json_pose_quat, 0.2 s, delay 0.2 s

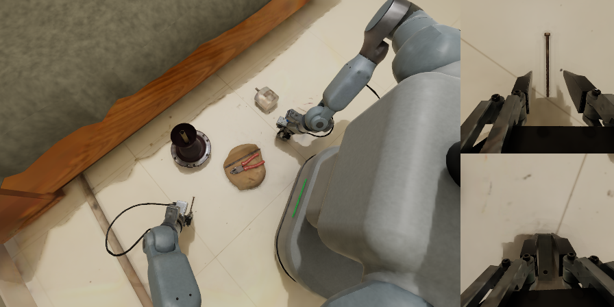R 188 -305 17, 34 -1 -94, -2 -100 0, 17. L 439 222 74, 7 -33 -94, -98 -20 0, 39. Camera 252 174 1056, 11 -27 -96, -92 -40 0
{"right": {"position": [0.188, -0.305, 0.017], "rotation": [0.003, 0.985, -0.012, 0.174], "gripper": 0.017}, "left": {"position": [0.439, 0.222, 0.074], "rotation": [0.108, 0.763, -0.623, 0.136], "gripper": 0.039}}

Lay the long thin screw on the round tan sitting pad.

{"right": {"position": [0.191, -0.289, 0.086], "rotation": [-0.004, 0.983, 0.028, 0.183], "gripper": 0.000}, "left": {"position": [0.435, 0.212, 0.014], "rotation": [0.111, 0.765, -0.619, 0.135], "gripper": 0.031}}
